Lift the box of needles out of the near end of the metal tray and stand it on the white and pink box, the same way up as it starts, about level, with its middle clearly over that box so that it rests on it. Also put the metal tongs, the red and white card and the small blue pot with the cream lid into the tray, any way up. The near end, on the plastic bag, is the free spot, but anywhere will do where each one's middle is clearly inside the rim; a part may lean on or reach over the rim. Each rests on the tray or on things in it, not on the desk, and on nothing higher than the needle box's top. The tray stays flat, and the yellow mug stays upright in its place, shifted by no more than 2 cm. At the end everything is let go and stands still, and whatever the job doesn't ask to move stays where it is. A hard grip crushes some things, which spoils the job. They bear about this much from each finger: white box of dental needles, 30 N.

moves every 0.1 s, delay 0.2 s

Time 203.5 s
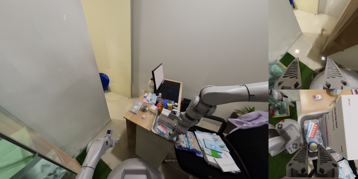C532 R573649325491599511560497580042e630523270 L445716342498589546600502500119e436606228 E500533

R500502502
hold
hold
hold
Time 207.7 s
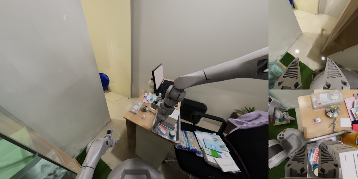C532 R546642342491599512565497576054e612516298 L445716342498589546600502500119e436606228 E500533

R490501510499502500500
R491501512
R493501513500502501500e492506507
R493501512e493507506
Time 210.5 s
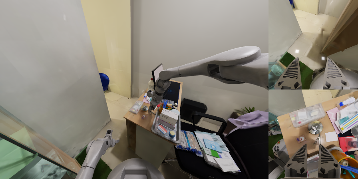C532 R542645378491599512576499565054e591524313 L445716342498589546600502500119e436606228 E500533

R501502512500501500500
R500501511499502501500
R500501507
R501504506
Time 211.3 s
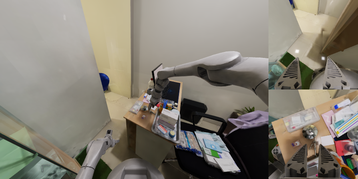C532 R543646387491599512578500563054e585528316 L445716342498589546600502500119e436606228 E500533

R500504503
R499504501
R499505500
R499506500
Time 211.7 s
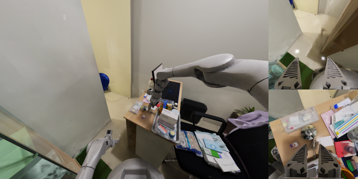C532 R544647389491599511578500563054e583530316 L445716342498589546600502500119e436606228 E500533

R500506500
R500506500
R500505500
R499504500
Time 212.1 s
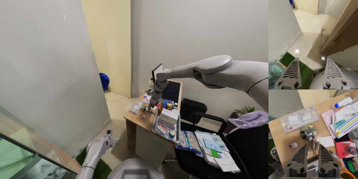C532 R544649389491599511578500563054e582531316 L445716342498589546600502500119e436606228 E500533

R499504500
R499504500
R500504500
R499504500
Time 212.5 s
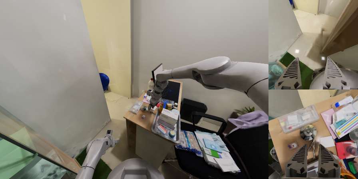C532 R544651389491599511578500563054e582532316 L445716342498589546600502500119e436606228 E500533

R499503500
R499503499
R500504500e501507499
R500504500
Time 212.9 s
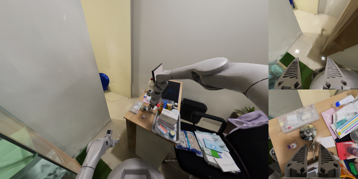C532 R544652389491599511578500563054e582533317 L445716342498589546600502500119e436606228 E500533

R502505497
R502504498
R501502500
hold
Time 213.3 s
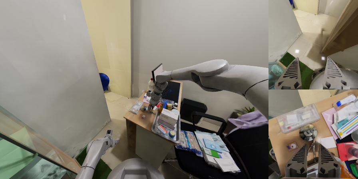C532 R543653389491599511577500563054e582535316 L445716342498589546600502500119e436606228 E500533

hold
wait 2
R499502499500500500495
R499503499500501500495
R499503499500501500494
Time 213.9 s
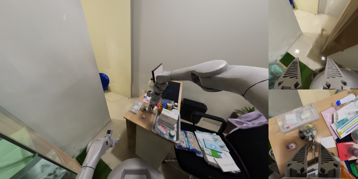C532 R544653389491599511578500563054e581535316 L445716342498589546600502500119e436606228 E500533

R498503499
R499503500
R499503500
R498503500
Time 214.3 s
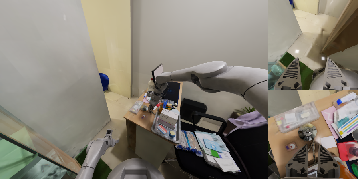C532 R544655389491599511578500563047e581536316 L445716342498589546600502500119e436606228 E500533

R498503501
R498503501500501500500
R498503501
R498503500
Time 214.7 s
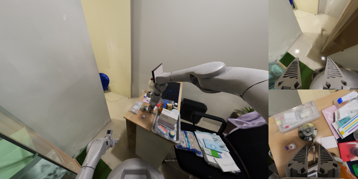C532 R544656389492599511578500562047e581537316 L445716342498589546600502500119e436606228 E500533

R499503499
R499502499500501500500
hold
hold
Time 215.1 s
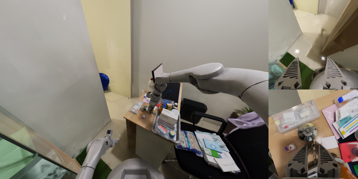C532 R543657389492599511579500562047e580538316 L445716342498589546600502500119e436606228 E500533

hold
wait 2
R500501500500500500495
R500501500500500500495
R500500500500500500490
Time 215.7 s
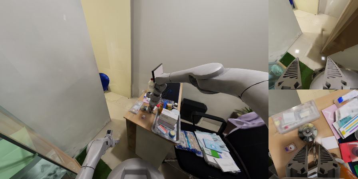C532 R543657389492599511579499561046e580538316 L445716342498589546600502500119e436606228 E500533

R500500501501500500490
R500500501501500500490
R501500501500500500490
R501500502500500500490
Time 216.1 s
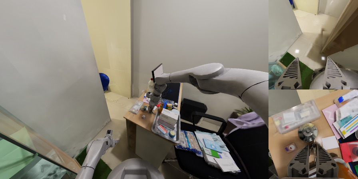C532 R543657389492599511579500561031e580538316 L445716342498589546600502500119e436606228 E500533

R501500501500500500490
R501501499500500500490
R501501499500500500490
R501500500500500500495
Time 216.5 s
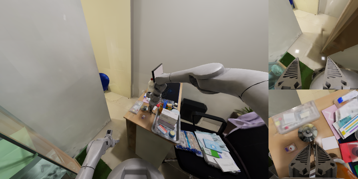C532 R543657389491599512579500561021e580538316 L445716342498589546600502500119e436606228 E500533

R501500500500500500495
R501500500500509500495
R502499500500517500505
R504499499499520500500
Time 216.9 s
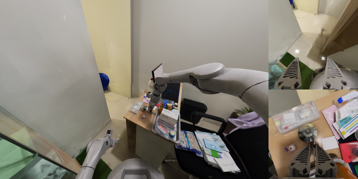C532 R543657389492599512580499560020e581538316 L445716342498589546600502500119e436606228 E500533

R505500499499520500500
R504500499499520500500
R504500500500521500500
R504499503500521500500
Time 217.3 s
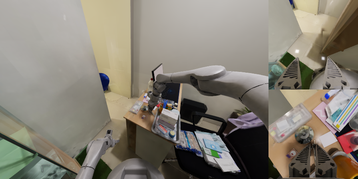C532 R543656389495599514593500536020e581541316 L445716342498589546600502500119e436606228 E500533

R503499502500520500500
R502499502500520500500e507510496
R502499501500521501500e508509495
R502488498500513501500
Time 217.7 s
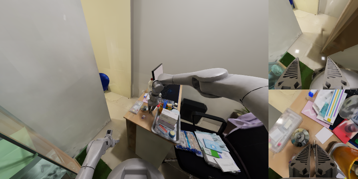C532 R544655390500599514600499507020e583543315 L445716342498589546600502500119e436606228 E500533

R501474500501504500500
R499477504
R500489504
R499497502
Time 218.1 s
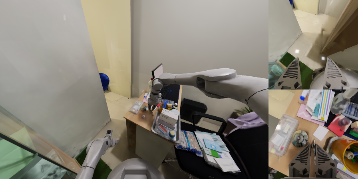C532 R545650389502599514600499493020e587542313 L445716342498589546600502500119e436606228 E500533

R499498502
R499498503
R499498503
R499498502
R498499501
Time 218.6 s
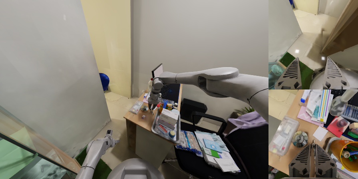C532 R545649389502599514600499493020e587541313 L445716342498589546600502500119e436606228 E500533

hold
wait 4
R498493493
R497486487
R500488486
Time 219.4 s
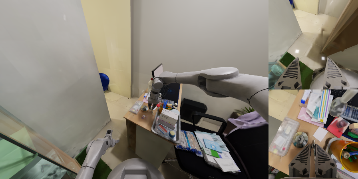C532 R545648389501599515600500493020e588541313 L445716342498589546600502500119e436606228 E500533

R501495487
R502499486e510486497
R502499486e509483498
R499495490
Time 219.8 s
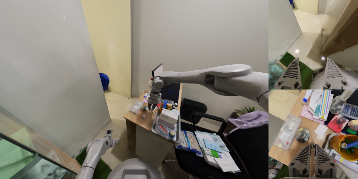C532 R543646383501599514600500493020e593538312 L445716342498589546600502500119e436606228 E500533

R499496488
R502500491
R503501491
R502501487e505487498
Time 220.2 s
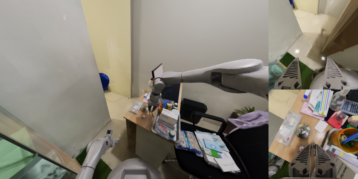C532 R542644378501599515600500493020e597533310 L445716342498589546600502500119e436606228 E500533

R502501485e506485498
R498496489
R499498487
R502501485
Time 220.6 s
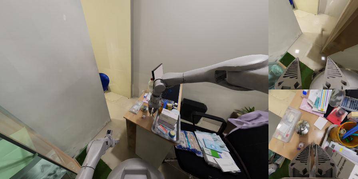C532 R542645373501599514600500493020e599530309 L445716342498589546600502500119e436606228 E500533

R502501486
R502501487e503488498
R503500487499496500500e503485498
R499496489500492500500
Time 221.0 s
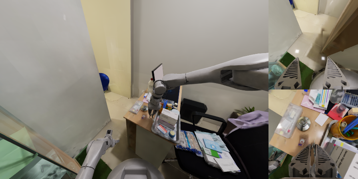C532 R541645366501599514600500493020e602528307 L445716342498589546600502500119e436606228 E500533

R500498486500490499500
R502501489500493500500
R502501490500489500500
R503501488500484500500e503489497
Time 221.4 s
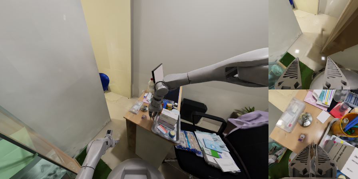C532 R541644362500599514600500503020e603524306 L445716342498589546600502500119e436606228 E500533

R503501485500481500500e503488497
R502498488501480499500
R503499486500480499500
R504501484499481500500
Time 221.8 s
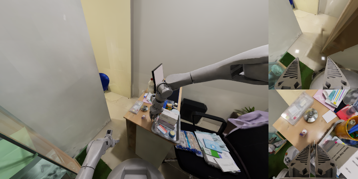C532 R541645357496599514597500525020e605521305 L445716342498589546600502500119e436606228 E500533

R505501485499481500500
R506501485500481499500
R506501485500481499500
R506501484499481500500e510506493
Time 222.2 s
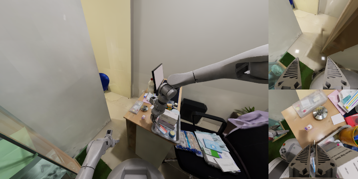C532 R542645352492599513586500551020e607520303 L445716342498589546600502500119e436606228 E500533

R508501485499481500500e510507492
R509503483499481500500
R508502484499481500500
R508500487500482500500
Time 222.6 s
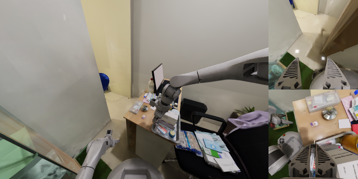C532 R544644347489599510568500573020e610520301 L445716342498589546600502500119e436606228 E500533

R506501492500489499500
R506501492500490499500
R507501492500487500500
R506500491499488500500
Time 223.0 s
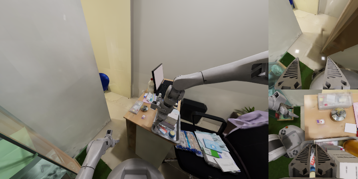C532 R546645343488599508551500586020e612520298 L445716342498589546600502500119e436606228 E500533

R504500493500489500500
R504500494500489500500e507502493
R503500494500489501500e507503492
R504501494500492501500
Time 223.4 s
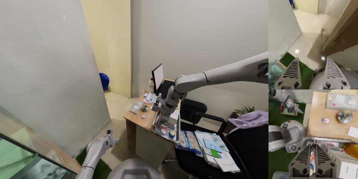C532 R549645341487599505535500594020e614519296 L445716342498589546600502500119e436606228 E500533

R502502493500493501500
R501500496500493500500
R502501496500492500500
R502501497500492500500
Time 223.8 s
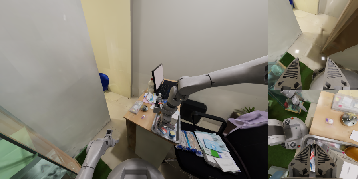C532 R550645338486599503524500597020e616519294 L445716342498589546600502500119e436606228 E500533

R501500496500494501500
R500500497501495501500
R500502498
R499503498
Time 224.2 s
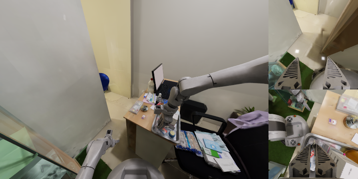C532 R551645337486599502515500599020e617518293 L445716342498589546600502500119e436606228 E500533

R500503498
R500504498
R501504497
R501504498
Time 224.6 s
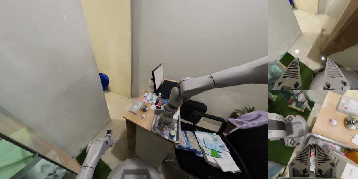C532 R551646337486599502513499599020e617518293 L445716342498589546600502500119e436606228 E500533

R500504498
R500504498
R501505498500499500500
R501505498
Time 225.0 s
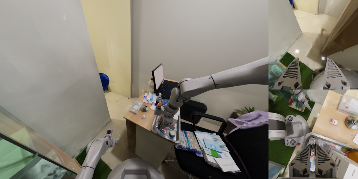C532 R552646336486599502513500599020e618518292 L445716342498589546600502500119e436606228 E500533

R500504498
R500504498
R500503498
R501503499
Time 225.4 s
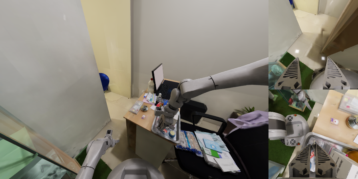C532 R552647336486599502513500599020e618519292 L445716342498589546600502500119e436606228 E500533

R501502500
hold
hold
hold
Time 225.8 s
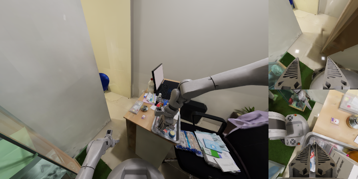C532 R552648336486599502512500599020e618519292 L445716342498589546600502500119e436606228 E500533

R500501500500499500519
R500501500500499500519
R500501499500500500513
hold
hold
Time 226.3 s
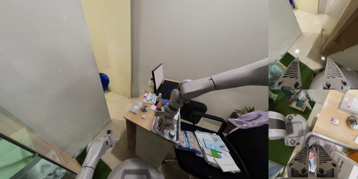C532 R552648336486599502512499599036e618519292 L445716342498589546600502500119e436606228 E500533

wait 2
R501488499
R502475499
R503462501
R504457502
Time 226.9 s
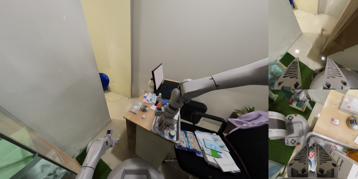C532 R552646335486599502512500599037e618517291 L445716342498589546600502500119e436606228 E500533

R505454503
R505454504
R504458504e506490487
R504463504e505494489
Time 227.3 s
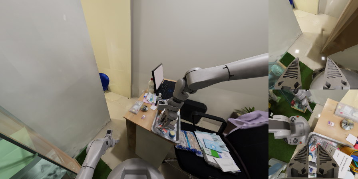C532 R554630334486599501512500599037e620510286 L445716342498589546600502500119e436606228 E500533

R503479503
R501492504
R500498502
R500498502
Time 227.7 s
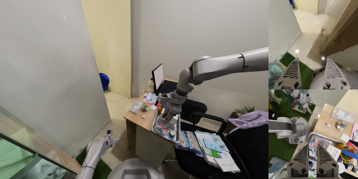C532 R555619335486599502512500599037e622507283 L445716342498589546600502500119e436606228 E500533

R500498502
R501498502
R501498502
hold
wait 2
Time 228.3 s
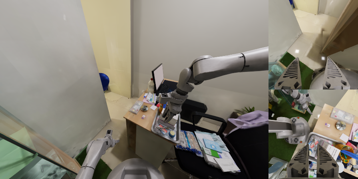C532 R555618335486599502512499599037e622507283 L445716342498589546600502500119e436606228 E500533

hold
hold
hold
hold
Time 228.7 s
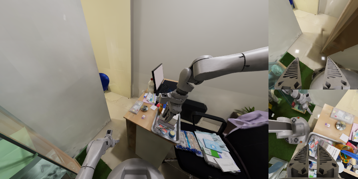C532 R555618335486599502512499599037e622507283 L445716342498589546600502500119e436606228 E500533

hold
hold
hold
hold
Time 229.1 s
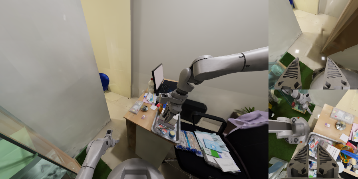C532 R555618335486599502512499599037e622507283 L445716342498589546600502500119e436606228 E500533

hold
hold
hold
hold
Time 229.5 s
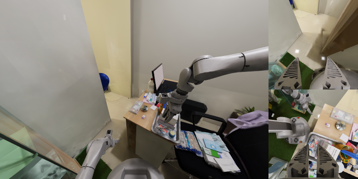C532 R555618335486599502512499599037e622507283 L445716342498589546600502500119e436606228 E500533

done
